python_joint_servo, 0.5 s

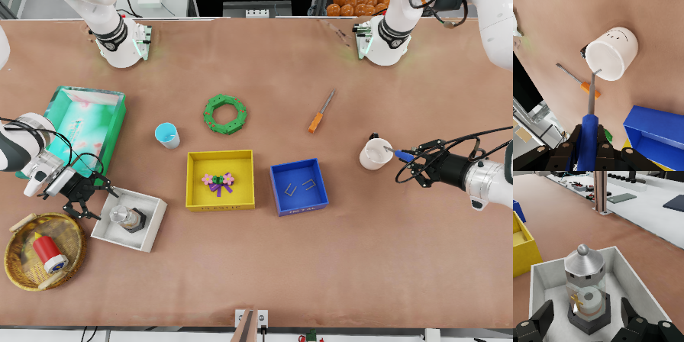R joints -22 30 19 -117 85 138 -138, 661 -438 109, 45 72 -53, 84 -54 0, 78. L joints -17 38 30 -81 -42 69 -73, 541 439 233, -54 -52 -66, 83 -19 -53, 20. Camera 860 33 1039, -32 -1 -95, 0 100 -1
right.servo_j([-0.389, 0.523, 0.324, -2.042, 1.488, 2.412, -2.400])
right.gripper.move(0.078)
left.servo_j([-0.299, 0.662, 0.518, -1.409, -0.726, 1.208, -1.277])
left.gripper.move(0.020)

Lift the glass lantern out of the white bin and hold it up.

right.servo_j([-0.378, 0.539, 0.343, -2.039, 1.533, 2.455, -2.417])
left.servo_j([-0.300, 0.662, 0.518, -1.409, -0.726, 1.212, -1.277])
left.gripper.move(0.000)
